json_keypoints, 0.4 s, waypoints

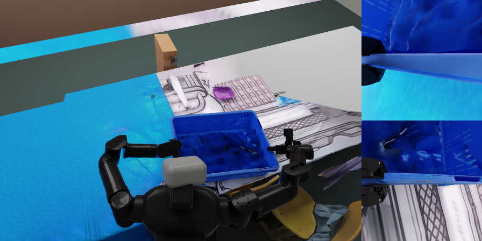R 517 -594 135, 48 27 -84, 21 -96 -19, 4. L 518 50 138, 52 -1 -85, -22 96 -14, 5. Camera -194 6 1452, 57 1 -82, 3 -100 1
{"right": {"points": [459.1, -625.7, 235.0, 514.2, -582.0, 137.0, 519.2, -605.4, 132.4]}, "left": {"points": [455.2, 50.6, 239.9, 515.3, 62.1, 135.8, 521.0, 37.7, 139.5]}}

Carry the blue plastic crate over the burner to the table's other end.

{"right": {"points": [457.5, -627.3, 233.5, 514.0, -585.2, 135.8, 517.8, -604.4, 131.8]}, "left": {"points": [460.2, 46.0, 243.7, 523.6, 53.0, 141.6, 527.7, 33.7, 144.7]}}
